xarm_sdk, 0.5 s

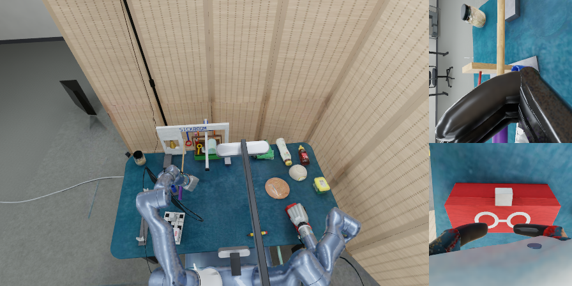R 290 -383 99, 12 -30 -95, 95 32 2, 29, tips -6 95 117, -23 117 144, -25 79 89, -39 79 74, -58 82 68. L 504 261 182, 35 71 -61, -1 -65 -76, 17, tips 2 98 117, 24 113 142, 24 77 86, 39 75 74, 56 75 66. Camera -57 62 1249, 62 -1 -79, -5 -100 -3
right.set_servo_cartesian([290.1, -383.2, 99.1, 179.0, 18.5, 108.2])
right.set_gripper_position(246)
right.move_thumb(-6.4, 95.2, 116.7)
right.move_index(-22.6, 117.4, 144.0)
right.move_middle(-24.7, 79.0, 88.6)
right.move_ring(-39.1, 79.3, 73.8)
right.move_little(-57.5, 82.2, 67.9)
left.set_servo_cartesian([504.5, 260.9, 181.7, -129.0, -13.1, -16.2])
left.set_gripper_position(145)
left.move_thumb(2.2, 98.2, 117.1)
left.move_index(23.6, 113.1, 142.1)
left.move_middle(24.1, 77.3, 86.3)
left.move_ring(39.5, 74.9, 74.3)
left.move_little(56.3, 75.4, 65.8)

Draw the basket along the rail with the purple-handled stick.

right.set_servo_cartesian([290.1, -383.2, 99.1, 178.9, 18.6, 108.3])
right.set_gripper_position(303)
right.move_thumb(-6.3, 95.5, 116.3)
right.move_index(-22.6, 116.8, 143.8)
left.set_servo_cartesian([519.7, 246.2, 174.7, -128.7, -12.7, -16.3])
left.set_gripper_position(0)
left.move_thumb(2.2, 98.1, 117.2)
left.move_index(23.6, 113.0, 142.1)
